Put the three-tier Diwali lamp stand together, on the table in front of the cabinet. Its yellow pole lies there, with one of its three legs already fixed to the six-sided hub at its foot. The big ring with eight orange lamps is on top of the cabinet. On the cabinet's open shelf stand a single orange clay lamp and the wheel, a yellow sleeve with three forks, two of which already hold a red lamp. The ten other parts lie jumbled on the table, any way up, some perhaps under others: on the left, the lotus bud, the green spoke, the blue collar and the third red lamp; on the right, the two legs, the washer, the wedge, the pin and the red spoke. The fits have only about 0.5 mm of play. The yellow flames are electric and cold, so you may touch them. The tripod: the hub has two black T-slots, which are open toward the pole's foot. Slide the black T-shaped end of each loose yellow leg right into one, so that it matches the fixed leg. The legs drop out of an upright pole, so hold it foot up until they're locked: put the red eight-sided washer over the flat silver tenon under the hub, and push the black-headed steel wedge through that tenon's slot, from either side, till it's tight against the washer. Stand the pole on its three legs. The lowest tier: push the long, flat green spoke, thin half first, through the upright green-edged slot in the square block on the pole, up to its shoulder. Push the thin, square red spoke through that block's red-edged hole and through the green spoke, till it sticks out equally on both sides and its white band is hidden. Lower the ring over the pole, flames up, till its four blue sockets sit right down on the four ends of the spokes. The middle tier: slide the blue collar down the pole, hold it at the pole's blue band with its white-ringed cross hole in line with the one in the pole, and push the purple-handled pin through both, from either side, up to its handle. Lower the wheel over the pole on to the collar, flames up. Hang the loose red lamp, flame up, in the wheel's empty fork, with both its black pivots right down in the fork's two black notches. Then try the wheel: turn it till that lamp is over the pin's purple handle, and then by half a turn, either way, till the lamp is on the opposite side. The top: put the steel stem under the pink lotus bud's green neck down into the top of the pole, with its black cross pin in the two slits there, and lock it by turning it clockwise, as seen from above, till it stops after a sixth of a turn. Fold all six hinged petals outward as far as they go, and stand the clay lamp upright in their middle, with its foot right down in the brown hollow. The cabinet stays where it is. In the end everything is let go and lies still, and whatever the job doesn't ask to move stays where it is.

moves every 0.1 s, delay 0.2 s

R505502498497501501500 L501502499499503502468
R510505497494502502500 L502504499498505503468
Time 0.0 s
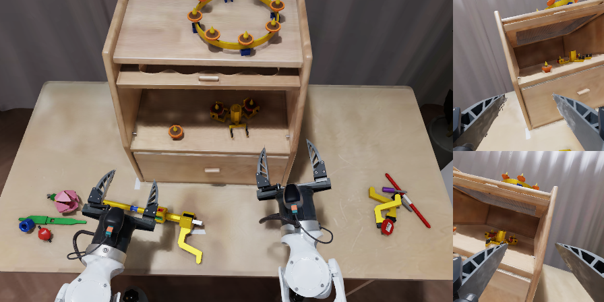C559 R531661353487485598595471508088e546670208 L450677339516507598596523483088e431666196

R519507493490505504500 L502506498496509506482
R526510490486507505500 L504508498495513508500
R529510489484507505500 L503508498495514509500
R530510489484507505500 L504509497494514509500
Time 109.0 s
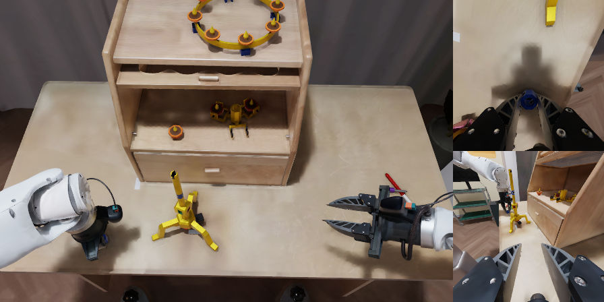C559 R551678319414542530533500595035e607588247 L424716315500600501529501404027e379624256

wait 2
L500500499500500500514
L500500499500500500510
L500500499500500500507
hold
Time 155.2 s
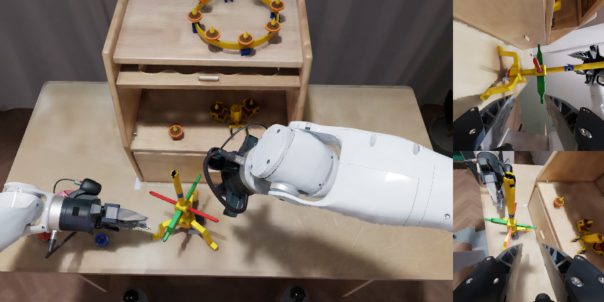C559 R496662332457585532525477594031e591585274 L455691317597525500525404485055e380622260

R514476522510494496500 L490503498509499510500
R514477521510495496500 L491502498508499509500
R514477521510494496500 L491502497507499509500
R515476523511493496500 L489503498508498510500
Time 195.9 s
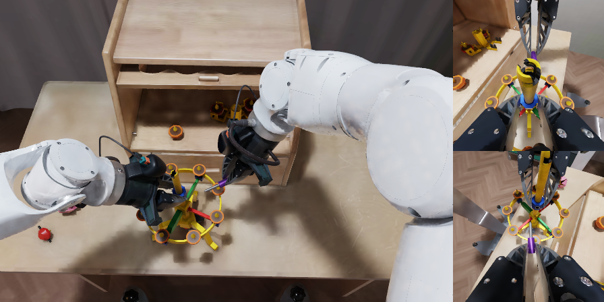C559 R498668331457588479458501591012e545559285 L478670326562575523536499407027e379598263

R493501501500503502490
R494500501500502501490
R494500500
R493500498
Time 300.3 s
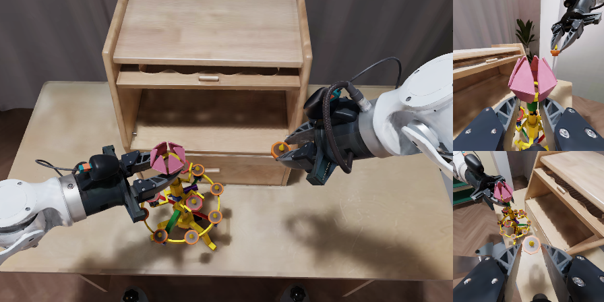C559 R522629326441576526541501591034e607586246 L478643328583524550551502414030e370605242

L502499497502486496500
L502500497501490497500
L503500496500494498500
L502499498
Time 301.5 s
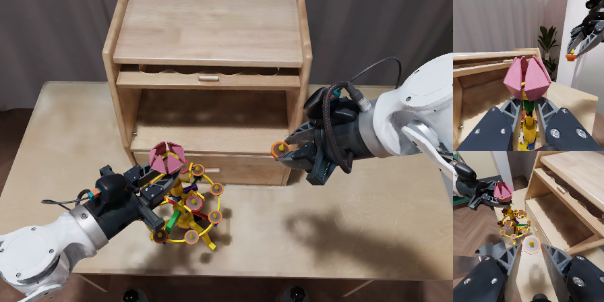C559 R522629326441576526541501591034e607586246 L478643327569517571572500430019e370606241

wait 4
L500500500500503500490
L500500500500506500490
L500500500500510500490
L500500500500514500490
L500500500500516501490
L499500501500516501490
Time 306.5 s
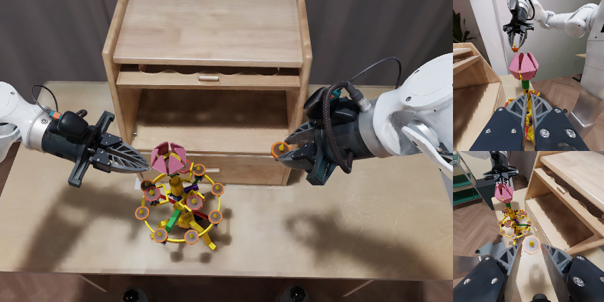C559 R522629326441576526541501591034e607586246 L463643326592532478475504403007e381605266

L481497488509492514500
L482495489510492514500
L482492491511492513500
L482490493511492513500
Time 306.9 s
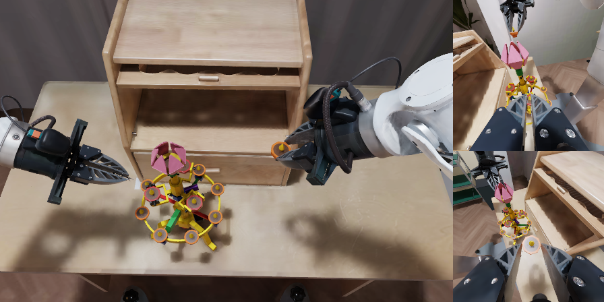C559 R522629326441576526541501591034e607586246 L454644321585553495487512402006e373601251

L483486495511493513500
L484482496511494513500
L487478499512494514500
L489474500512494514500
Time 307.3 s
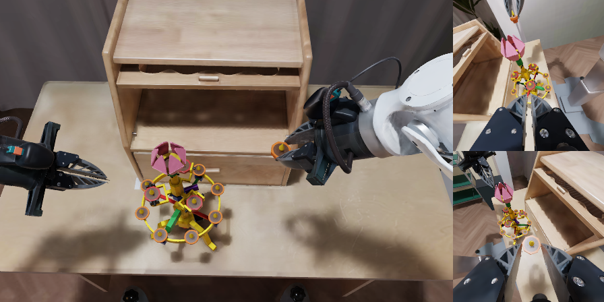C559 R522629326441576526541501591034e607586246 L446640319572568514495525403006e369600238

L496469503512497514500
L502465506512499515500
L518465509509502516500
L530466511507505516500
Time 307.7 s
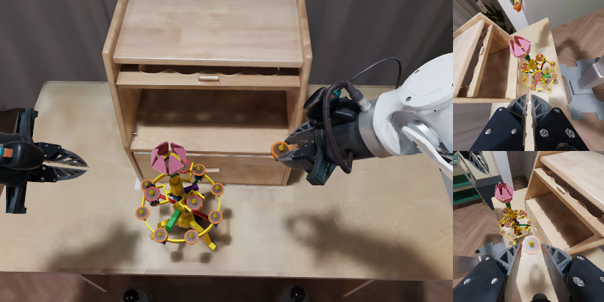C559 R522629326441576526541501591034e607586246 L442629320554579531495539408006e369598235

L535478510503507512500
L535488508500506508500
L533494507498506507500
L520496504499504505500
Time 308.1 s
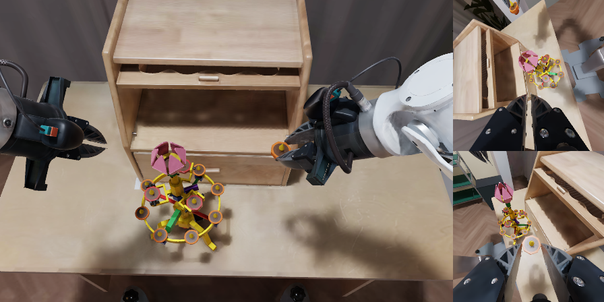C559 R522629326441576526541501591034e607586246 L454618323539586533480543412006e374589251

L518500504498503504500
L523503503496503504500
L523503502496504504500
L517502502497503503500
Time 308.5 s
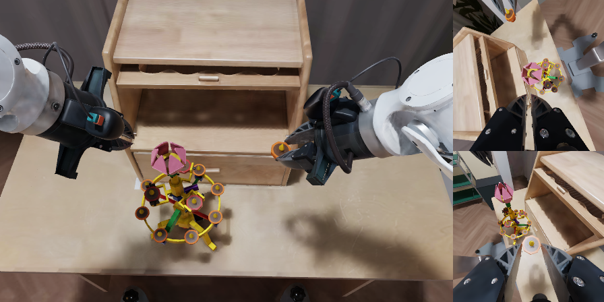C559 R522629326441576526541501591034e607586246 L464618325535590527471538412006e381583262

L514501502498502502500
L509501502e509486503
L507501501499501502500e508485501
L506501502
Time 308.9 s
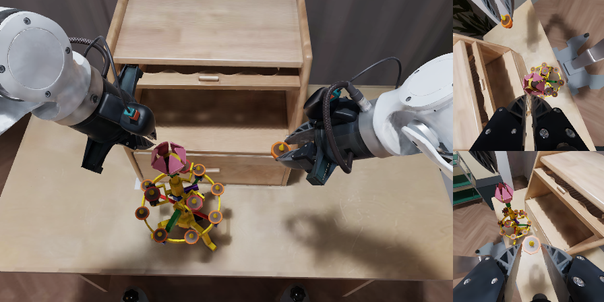C559 R522629326441576526541501591034e607586246 L471619325533592522466533412006e387580269

L507502501499501501500
L507501501498501501500
L507502501e508488502
L507502501499501501500e508487501
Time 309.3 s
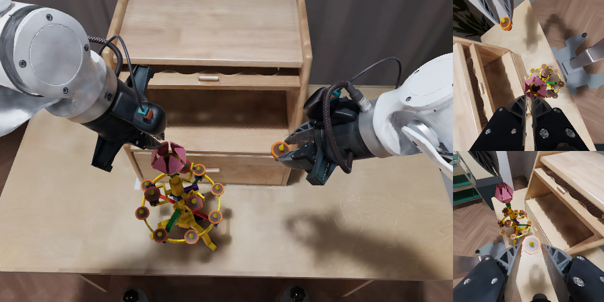C559 R522629326441576526541501591034e607586246 L474619326531593520464531412006e390576271

L503500502
hold
hold
hold
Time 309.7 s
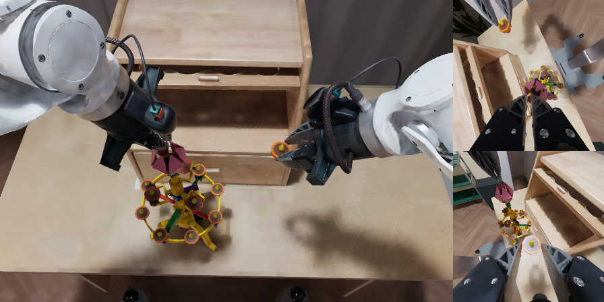C559 R522629326441576526541501591034e607586246 L477620325530594518462529412006e392573271

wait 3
L500508501
L500516501
L499522499
L499521499
L485515498
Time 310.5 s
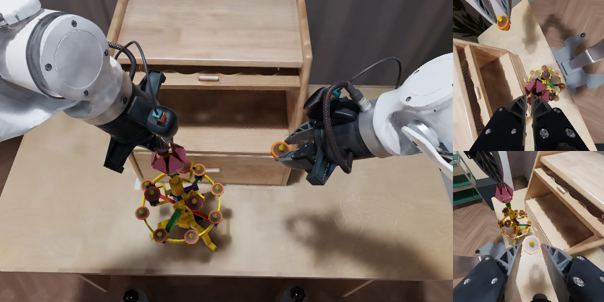C559 R522629326441576526541501591034e607586246 L477624326530593518463530412006e392574271

L471508497
L471506498e484503482
L477506498e488501485
L487505499
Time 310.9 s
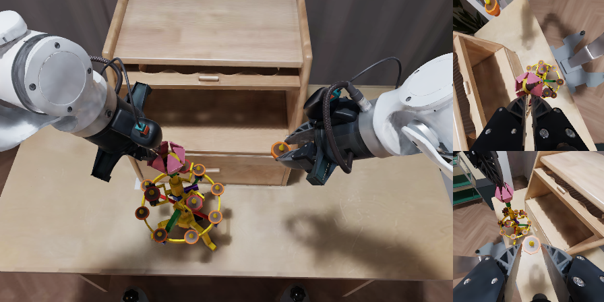C559 R522629326441576526541501591034e607586246 L470629326530594518463529412006e387578268

L496503500
L499502501
L499502501
L513498501
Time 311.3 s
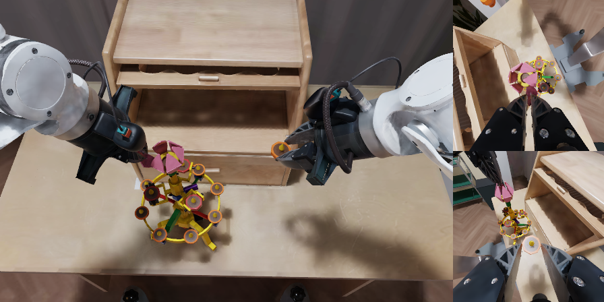C559 R522629326441576526541501591034e607586246 L465630325530593518463529412006e385577266

L528494500
L521494499e514488510
L514498501
L515499502
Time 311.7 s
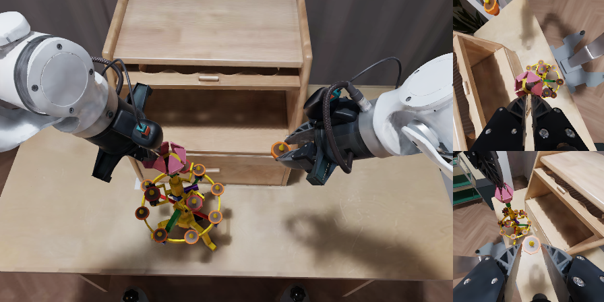C559 R522629326441576526541501591034e607586246 L472629325530594518463529412006e389575268

L504501511
L488503522
L483506523
L486507520
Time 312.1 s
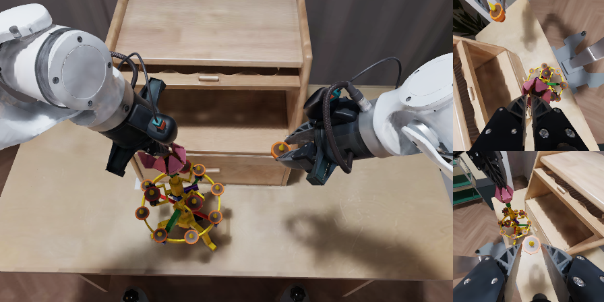C559 R522629326441576526541501591034e607586246 L475628329530593518462530412006e392573271

L493506511
L498504503
L501502500
hold
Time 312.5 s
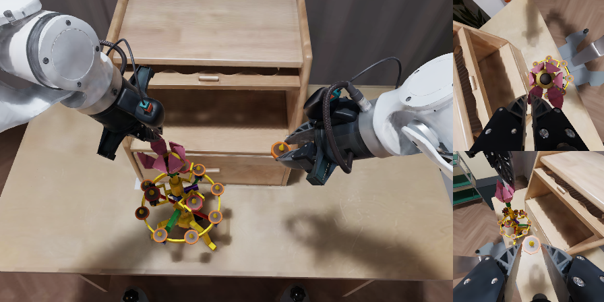C559 R522629326441576526541501591034e607586246 L471630335530594518463529412006e392575272

L507497488
L514493476e500491495
L515493475
L510498481
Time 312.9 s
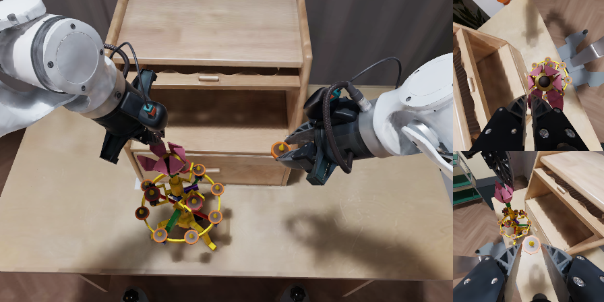C559 R522629326441576526541501591034e607586246 L473629332530594518463529411006e392574271

L502501481
L495501482
L493502484
L494502487
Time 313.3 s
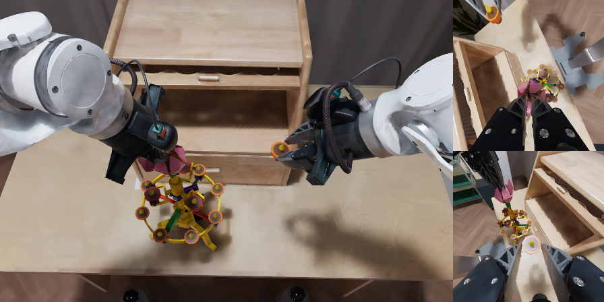C559 R522629326441576526541501591034e607586246 L475628323530594518463529412006e390572269

L495502490
L496502491
L497502492
L497502493
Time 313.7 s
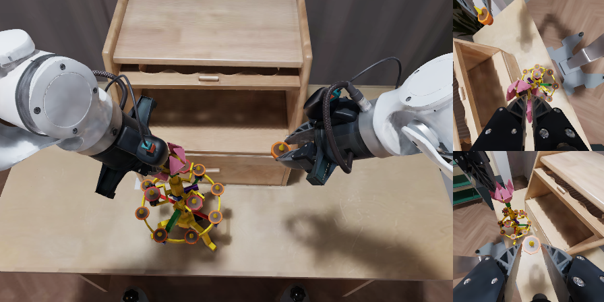C559 R522629326441576526541501591034e607586246 L473629319530594518463529412006e387574265

L496502493
L496502494
L497502497
L498502499
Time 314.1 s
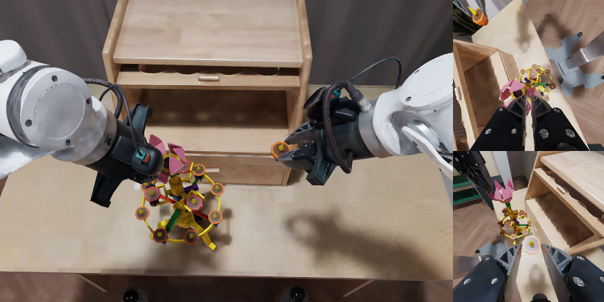C559 R522629326441576526541501591034e607586246 L472630317530594518463529412006e386574264

L499502499
L499502499
hold
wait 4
L507496512
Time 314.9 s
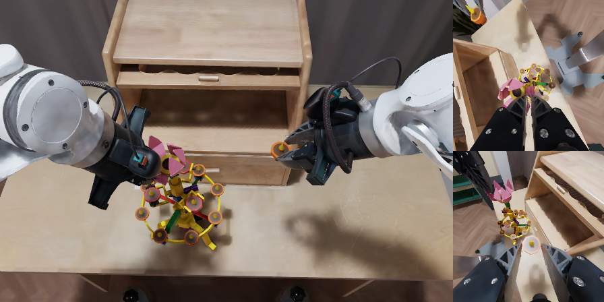C559 R522629326441576526541501591034e607586246 L471630316530594518463529412006e385574264

L514492525
L510493519
L507496514
L508498515
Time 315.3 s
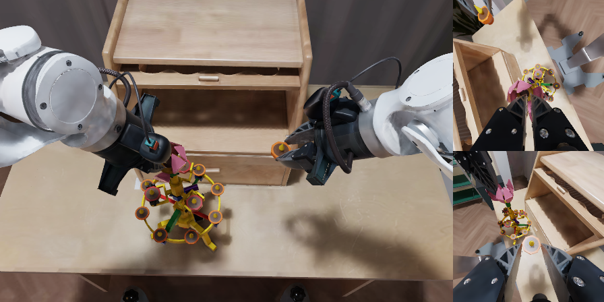C559 R522629326441576526541501591034e607586246 L474629321530594518462529412006e389573268

L512499522
L514501528
L512503526
L510505523
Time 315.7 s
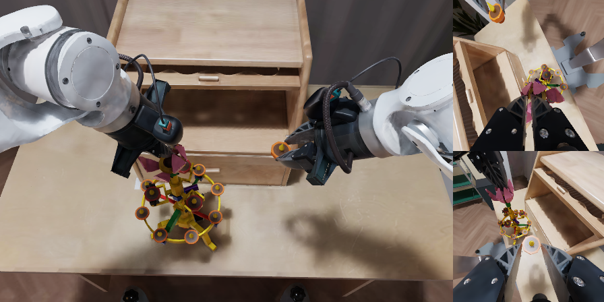C559 R522629326441576526541501591034e607586246 L478629329530594518462529412006e394572272

L506503513
L502501505
L501499502
L501499501
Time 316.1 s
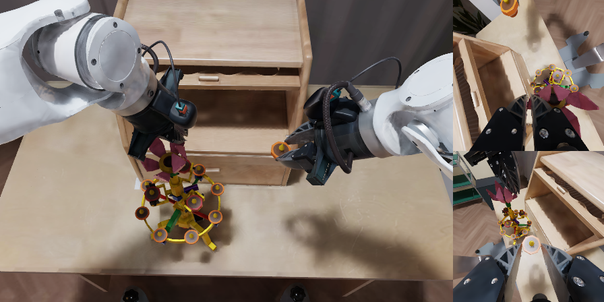C559 R522629326441576526541501591034e607586246 L482631335530594518462529412006e399572277

L494494489
L487490477
L488491476
L491496480
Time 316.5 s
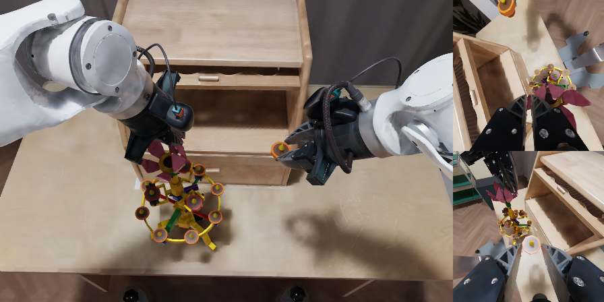C559 R522629326441576526541501591034e607586246 L480630332530594518463529412006e397572275

L503500479
L514501476
L515503478
L512504481
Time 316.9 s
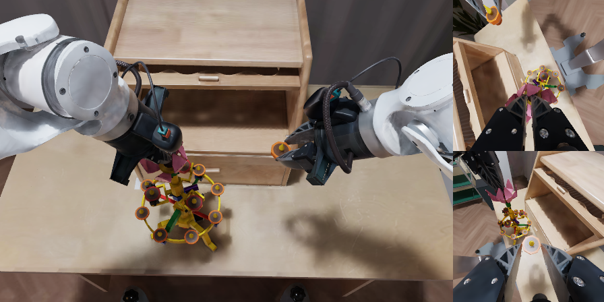C559 R522629326441576526541501591034e607586246 L478629323530594518463529411006e392572270

L507502489
L502501495
hold
hold
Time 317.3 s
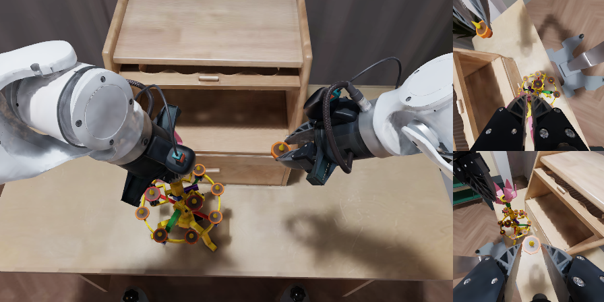C559 R522629326441576526541501591034e607586246 L482630317530594518463529412006e392572270

L493496511
L487492523
L486492525
L489495519
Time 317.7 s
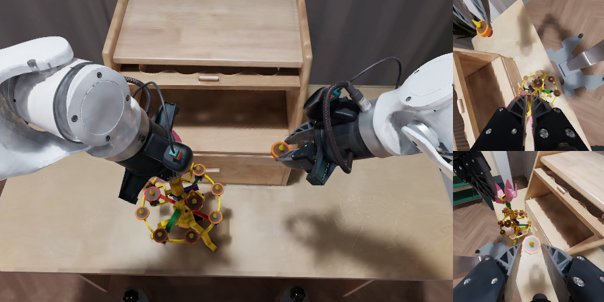C559 R522629326441576526541501591034e607586246 L480630319530594517462529412006e392572270

L506500511
L522502506
L526504501
L521504501
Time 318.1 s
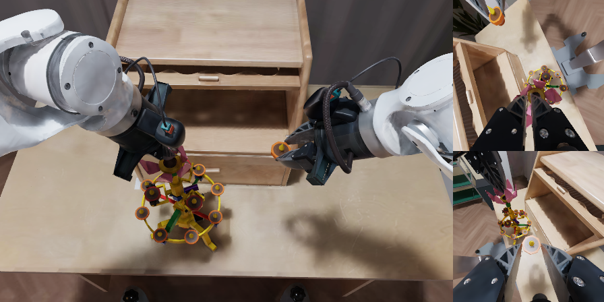C559 R522629326441576526541501591034e607586246 L480629326530594518463529412006e394572272

L511503500
L503501500
L501500500
hold
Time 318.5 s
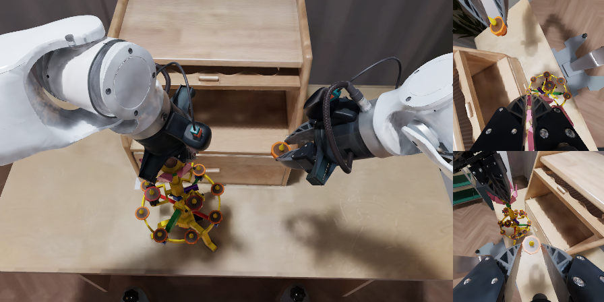C559 R522629326441576526541501591034e607586246 L487630326530594518462529412006e399571276

L492492500
L484485501
L480475502500500500540
L480470501500500500540
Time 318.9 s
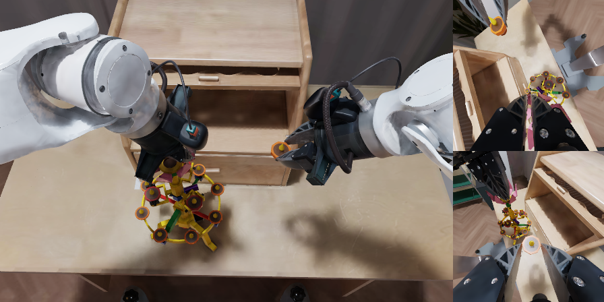C559 R522629326441576526541501591034e607586246 L485629326530594517462528412006e397571275

L485471502501500500529
L490475502501500500510
L495485501
L498494502
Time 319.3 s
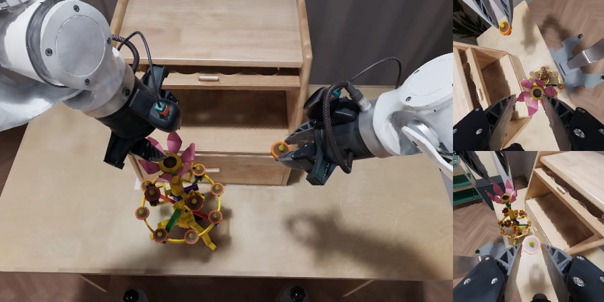C559 R522629326441576526541501591034e607586246 L478619325530594516462528412048e394568270

L499498501
L499498501
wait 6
L498504505500500500460
L495507510500500500460
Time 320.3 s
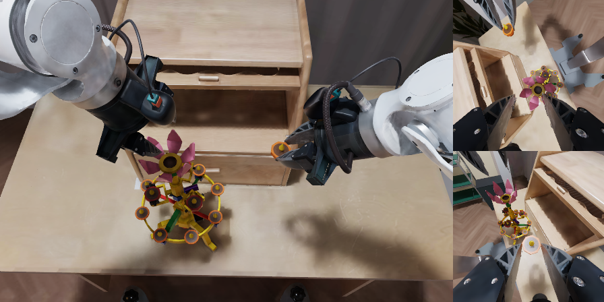C559 R522629326441576526541501591034e607586246 L477616326530594517462528412050e394567269

L491516518500499500466
L489521523500499500485
L492516514
L497516508
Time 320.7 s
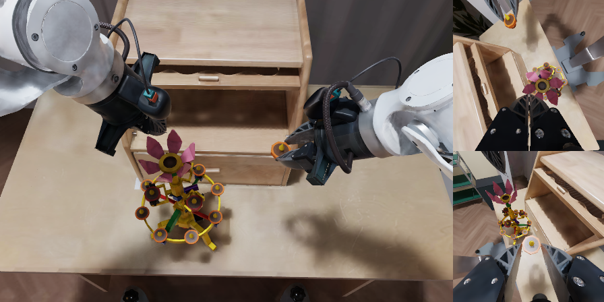C559 R522629326441576526541501591034e607586246 L474620331530594518462529412001e394569270

L499519508e501502502
L498519506e501501502
L503513503
L508511502
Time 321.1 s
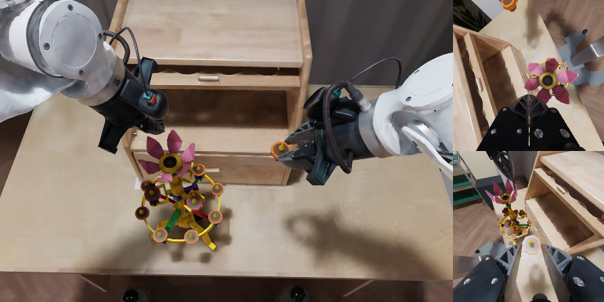C559 R522629326441576526541501591034e607586246 L472626336530594518462529412000e394571272

L506509500
L506505500
L508503500
L509503500
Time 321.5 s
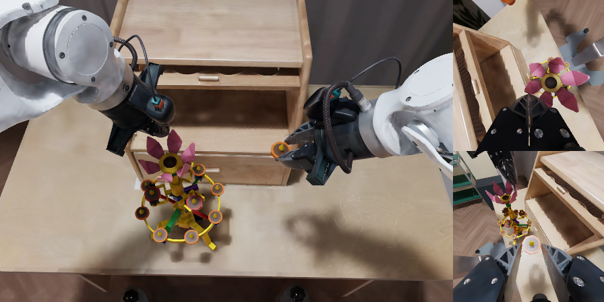C559 R522629326441576526541501591034e607586246 L474630337530594518462529412000e395571273

L505502500
L505502499
L507501499
L506501499
